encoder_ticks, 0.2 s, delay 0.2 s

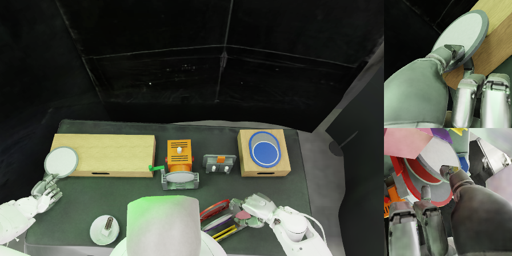R joints -51 -67 118 122 -115 1 29, 267 -220 149, -3 52 -85, -92 -35 -18, 31, tips -49 -75 198, -46 -114 198, -26 -78 97, -6 -80 91, 13 -87 80. L joints 117 -73 -87 81 66 21 -2, 405 505 107, 88 -48 0, 0 0 -100, 4, tips -39 89 189, -40 101 189, -25 78 97, -4 81 92, 15 85 82. Camera 48 -43 1220, 48 0 -88, 4 -100 2
1463,1288,3395,3437,745,2056,2376,31,-49,-75,198,-46,-114,198,-26,-78,97,-6,-80,91,13,-87,80,3376,1218,1061,2969,2799,2285,2029,4,-39,89,189,-40,101,189,-25,78,97,-4,81,92,15,85,82

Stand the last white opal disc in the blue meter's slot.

1498,1315,3391,3440,760,2089,2405,33,-48,-75,198,-46,-114,198,-26,-78,97,-6,-80,91,13,-87,80,3377,1218,1061,2969,2798,2285,2029,0,-39,89,189,-40,101,189,-25,78,97,-4,81,92,15,85,82
